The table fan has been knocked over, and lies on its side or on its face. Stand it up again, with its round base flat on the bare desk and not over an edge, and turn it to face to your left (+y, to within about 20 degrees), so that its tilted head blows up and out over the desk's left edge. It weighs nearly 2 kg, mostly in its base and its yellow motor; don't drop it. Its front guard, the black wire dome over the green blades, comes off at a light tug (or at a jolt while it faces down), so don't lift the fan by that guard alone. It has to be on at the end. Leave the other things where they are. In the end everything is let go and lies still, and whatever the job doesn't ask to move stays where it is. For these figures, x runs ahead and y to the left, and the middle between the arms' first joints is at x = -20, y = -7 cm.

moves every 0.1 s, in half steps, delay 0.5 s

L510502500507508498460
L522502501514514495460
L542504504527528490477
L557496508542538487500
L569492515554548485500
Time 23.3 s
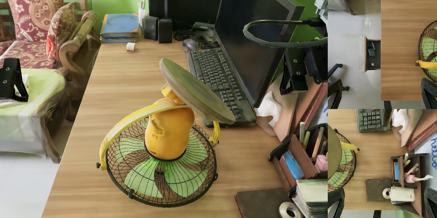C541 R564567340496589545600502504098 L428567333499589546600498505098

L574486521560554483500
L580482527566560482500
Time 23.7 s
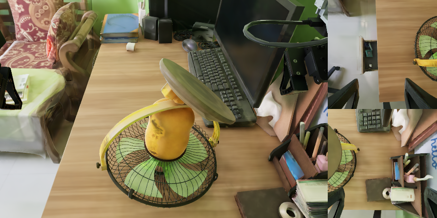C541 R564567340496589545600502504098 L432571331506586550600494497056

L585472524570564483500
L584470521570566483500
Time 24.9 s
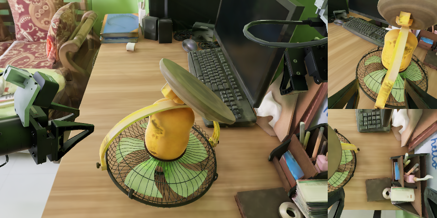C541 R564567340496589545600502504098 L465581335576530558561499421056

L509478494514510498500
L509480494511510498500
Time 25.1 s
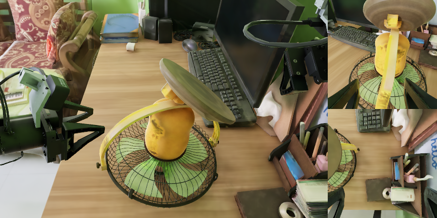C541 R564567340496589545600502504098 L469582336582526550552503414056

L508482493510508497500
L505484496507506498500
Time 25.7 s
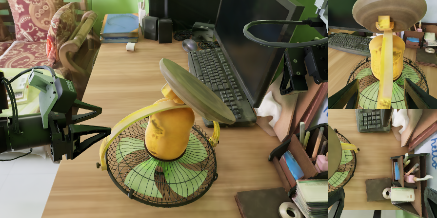C541 R564567340496589545600502504098 L471582337585524547547508412056

hold
hold
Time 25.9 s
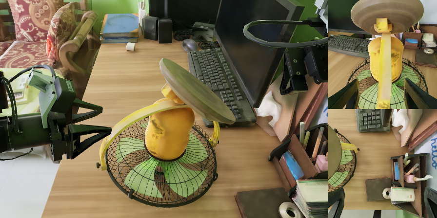C541 R564567340496589545600502504098 L472581336586523546545509411056

hold
L517510508496504502500
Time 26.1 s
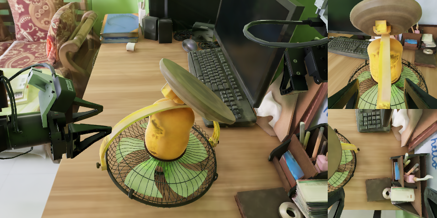C541 R564567340496589545600502504098 L472580336586522545544510411056

L534522515492510507500
L546528525492510507500
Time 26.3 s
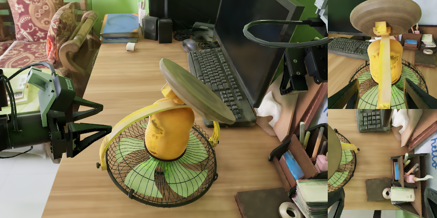C541 R564567340496589545600502504098 L472580336586522545544510411056

L546536532491504508500
L543534533494498505500
L541528536495492504500
L538526539495490504500
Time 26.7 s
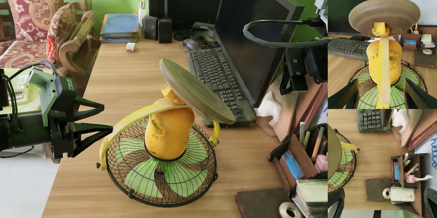C541 R564567340496589545600502504098 L475580336588522542540510409056

L538530539495488504500
L526532535493488502500
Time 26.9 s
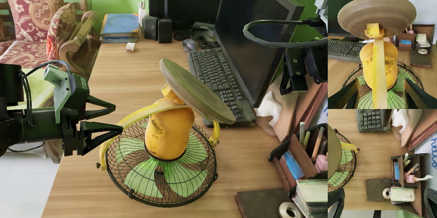C541 R564567340496589545600502504098 L480582337590525537536509407056

L516528529494488501500
L503524522494488501460
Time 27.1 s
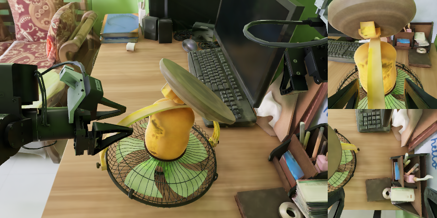C541 R564567340496589545600502504098 L484583339590525535534510406056

L498524516493488502460
L497526510492490501464
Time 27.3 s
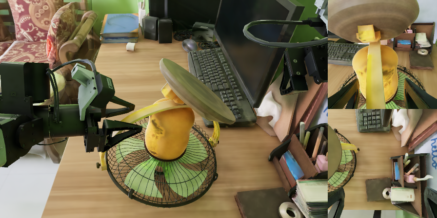C541 R564567340496589545600502504098 L488584340590526535533511406056

L498528503492494501479
L498528503492496501479
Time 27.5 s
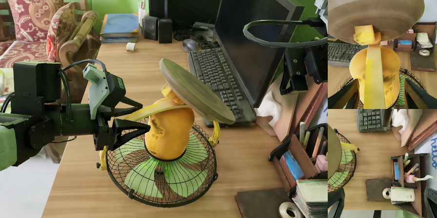C541 R564567340496589545600502504098 L490585342590526535534511407056

L498528503492496501479
L504520505488496509490
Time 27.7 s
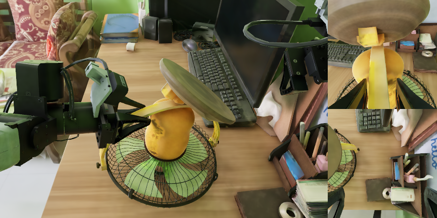C541 R564567340496589545600502504098 L490584343589526537535512407029

L508510509485494516490
L514498511481494526490
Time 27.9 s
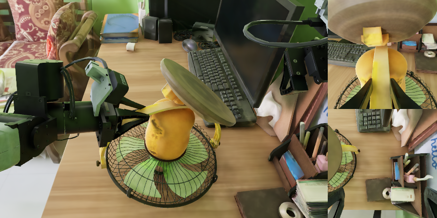C541 R564567340496589545600502504098 L490584344589526538537511408022

L519486512479496532490
L519478512479498534490
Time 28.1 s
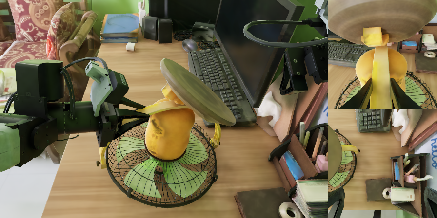C541 R564567340496589545600502504098 L490584344589525538537511408022

L518470513481498538490
L517468510483498540490
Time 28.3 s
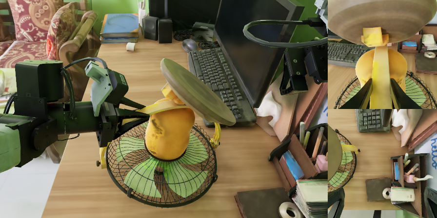C541 R564567340496589545600502504098 L491584344589526539537511408022

L517464510484498541490
L517466510487498543490
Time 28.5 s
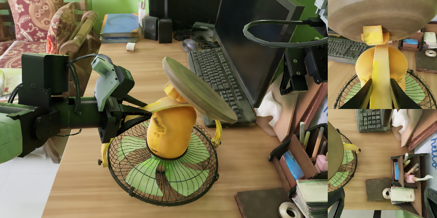C541 R564567340496589545600502504098 L492583346586535538538508408022

L517464510489498544490
L518466509492498547490
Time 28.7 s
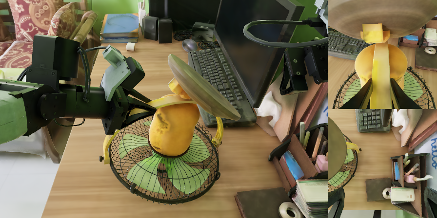C541 R564567340496589545600502504098 L495582347582545536538505407022

L518468503494496548490
L515468496495494549490
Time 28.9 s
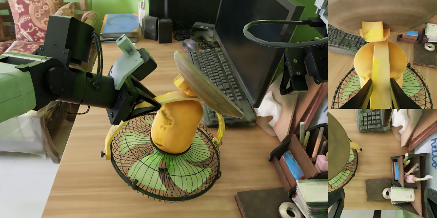C541 R564567340496589545600502504098 L497580348577555532537502407021

L512468491496494552490
L499472484497492553490
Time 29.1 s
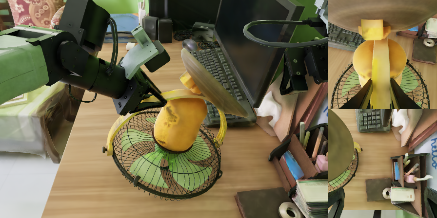C541 R564567340496589545600502504098 L500579349573562529536501407021

L486476475500492553490
L457478457503496552490
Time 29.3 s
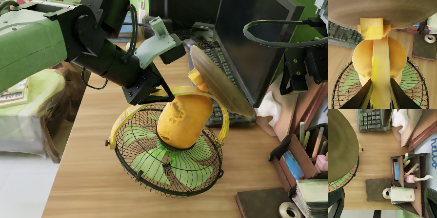C541 R564567340496589545600502504098 L505577351564572526535503406021

L433478449504498551490
L425478456503498540490
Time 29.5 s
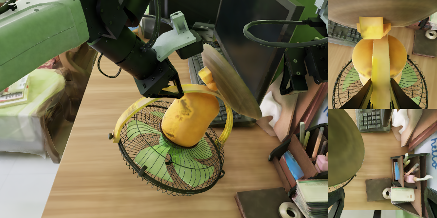C541 R564567340496589545600502504098 L509576351556579524532506406021

L422472464504500531490
L430466470506504522490
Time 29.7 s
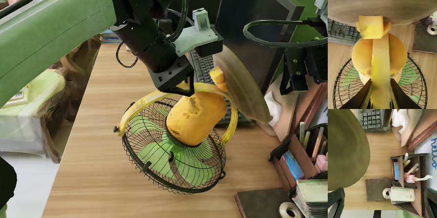C541 R564567340496589545600502504098 L513575351550584523530508405021

L436462472507506518490
L436458472510508517490
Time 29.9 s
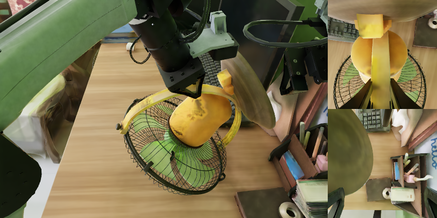C541 R564567340496589545600502504098 L514575348538589523527514405021

L433456469510510517490
L432456467510510517490
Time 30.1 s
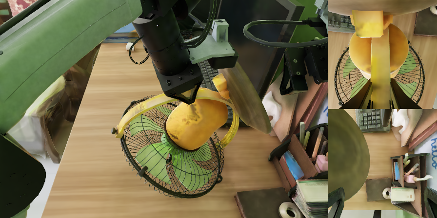C541 R564567340496589545600502504098 L510576346531592523526515404021

L428454466510510517490
L425454463511510518490
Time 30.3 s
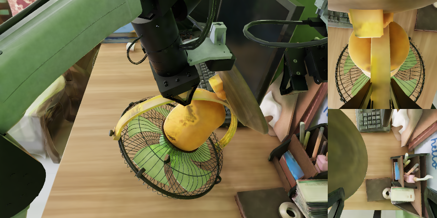C541 R564567340496589545600502504098 L509577345529593523525516404021

L430456467511508516490
L434456471510506513490
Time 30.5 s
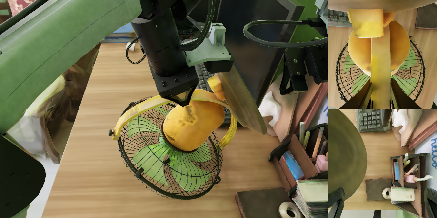C541 R564567340496589545600502504098 L509577345528593522523516404021

L442454477512504511490
L447456480510502510490
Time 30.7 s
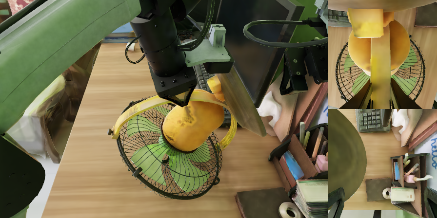C541 R564567340496589545600502504098 L508577345528594522521516404021

L450456480510502510490
L449456481511502508490
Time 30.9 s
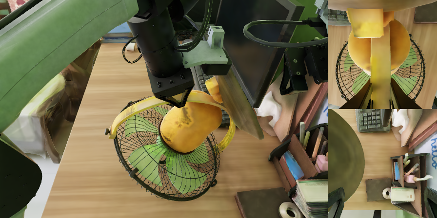C541 R564567340496589545600502504098 L506577344526594522519517403021

L453456482511500508490
L462458487511498506490
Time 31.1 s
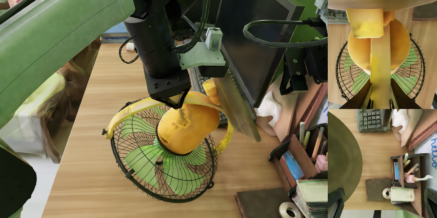C541 R564567340496589545600502504098 L505576343526594521518517403021

L481462496511498498490
L507466510514498488490
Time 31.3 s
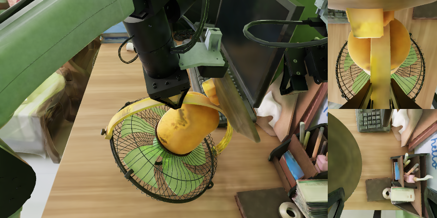C541 R564567340496589545600502504098 L505576343525594521517517403021

L529468522514498481490
L541470526515498476490
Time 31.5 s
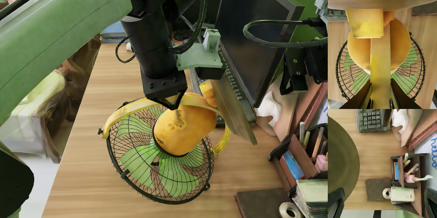C541 R564567340496589545600502504098 L501576341521596520515517403021

L541472526515498476490
L538474526514498478490
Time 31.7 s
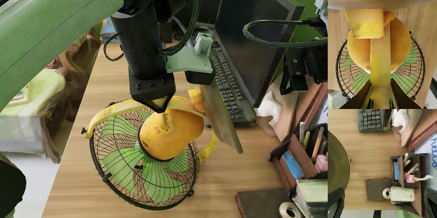C541 R564567340496589545600502504098 L495575338513597519513517402021

L536474525514498478490
L534476525514500481490
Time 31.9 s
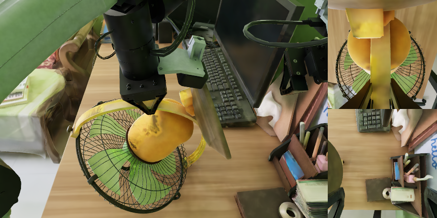C541 R564567340496589545600502504098 L493575337511598519513517402021

L526480522514500485490
L522482521513502490490
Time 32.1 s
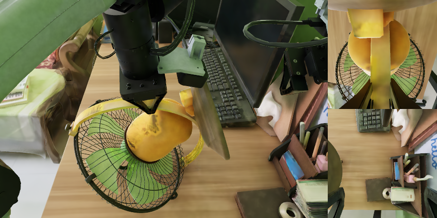C541 R564567340496589545600502504098 L494574337512598519513517402021

L517484520512502491490
L514484518510502493490
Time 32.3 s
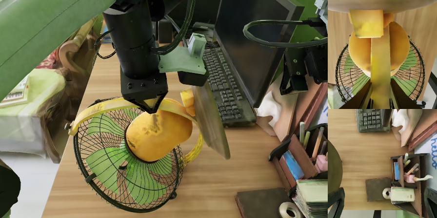C541 R564567340496589545600502504098 L495574337514597519515517403021

L512486517510502493490
L512488517510502493490
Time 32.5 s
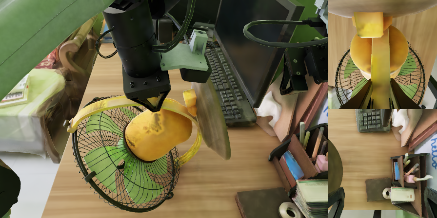C541 R564567340496589545600502504098 L496573338516597520516517403021

L509492514509502494490
L507494510507502498490
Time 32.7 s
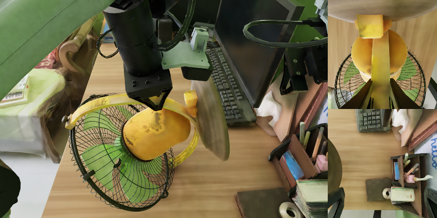C541 R564567340496589545600502504098 L497573338517596520516518403021

L504496505
hold
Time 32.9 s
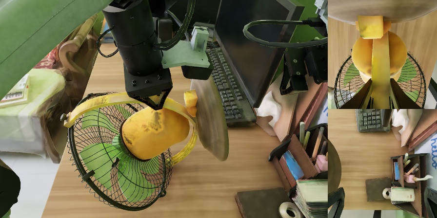C541 R564567340496589545600502504098 L497572339518596521516518403021

L497498500
L496500499
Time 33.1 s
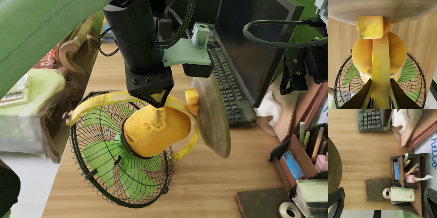C541 R564567340496589545600502504098 L498572340520595523517520403021

L496500499
hold
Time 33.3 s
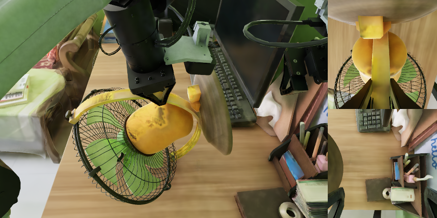C541 R564567340496589545600502504098 L499572340521595524517521404021

hold
hold
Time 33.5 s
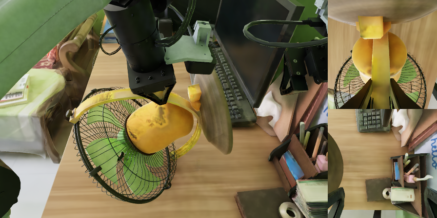C541 R564567340496589545600502504098 L499572340521595524517521404021

hold
hold
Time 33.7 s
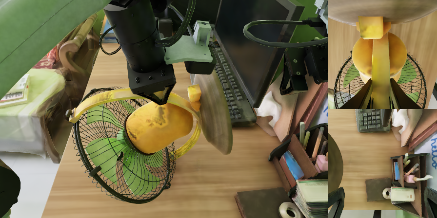C541 R564567340496589545600502504098 L499572340521595524517521404021

hold
hold
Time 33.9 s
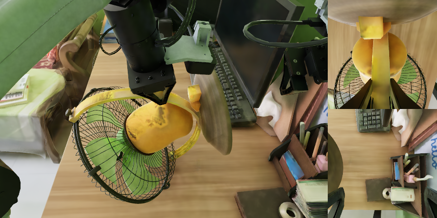C541 R564567340496589545600502504098 L499572340521595524516521404021

hold
hold
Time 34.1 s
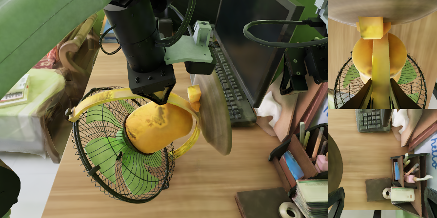C541 R564567340496589545600502504098 L499572340521595524516521404021

hold
hold
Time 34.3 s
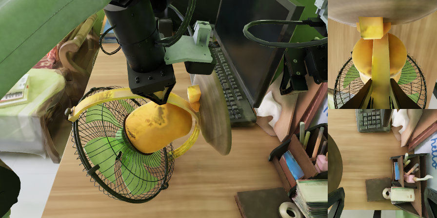C541 R564567340496589545600502504098 L498572341521595524516521404021

hold
L500504500
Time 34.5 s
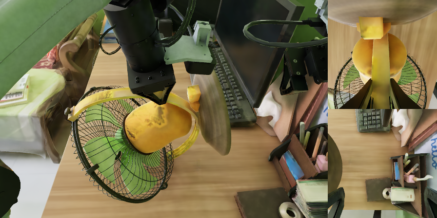C541 R564567340496589545600502504098 L498571341520595525516522404021

hold
hold
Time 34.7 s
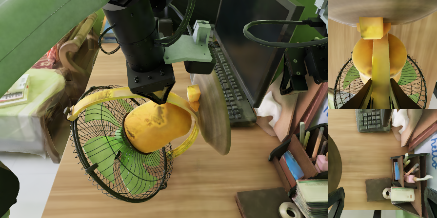C541 R564567340496589545600502504098 L498571340521595525516522404021

hold
L480504503502506507490
L462504507504512511490
L438504509508520519490
L419502514510524523490
L404500521514530525490
L401498525512534527490
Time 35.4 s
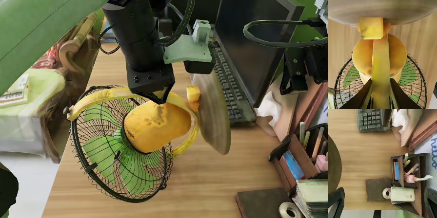C541 R564567340496589545600502504098 L498571340521595525516522404021

L429500521509528522490
L434504525507532520490
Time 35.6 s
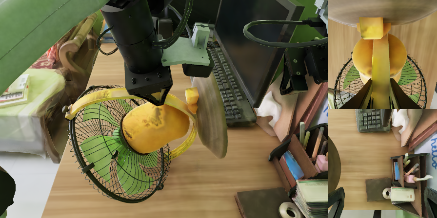C541 R564567340496589545600502504098 L496572340519595524510522403021

L434508528504536521490
L454508518501532516490
